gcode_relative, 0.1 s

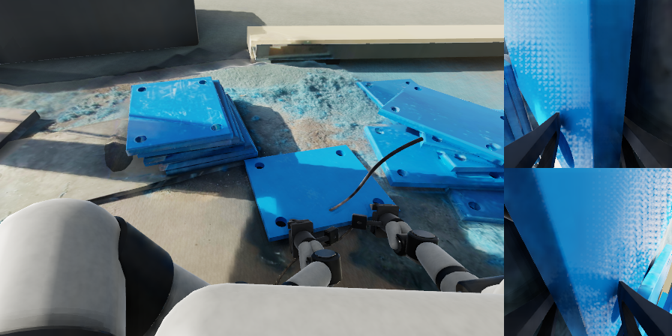R 555 -358 28, 79 3 -62, 62 2 79, 48. L 483 -79 28, 78 17 -60, -59 -12 -80, 47. Base. Camera 61 60 739, 69 0 -72, 3 -100 3

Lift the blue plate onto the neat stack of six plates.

T1 G91 G1 X0.0 Y0.0 Z0.0 A0.0 B0.0 C0.0 S4.4
T2 G91 G1 X0.2 Y-0.4 Z1.1 A0.0 B0.0 C0.0 S1.6
